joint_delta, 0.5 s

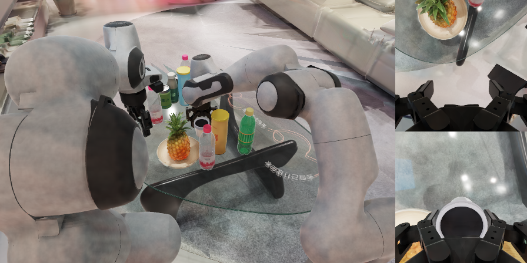R joints 12 47 16 -83 -15 127 -13, 657 50 77, -1 0 -100, 0 -100 0, 67. L joints 1 -26 0 -144 0 117 12, 399 259 303, 0 0 -100, -83 -55 0, 85. Camera -264 88 879, 74 -1 -68, -4 -100 -2

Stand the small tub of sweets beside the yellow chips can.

R505519494513498508499460 L500500500500500500500501
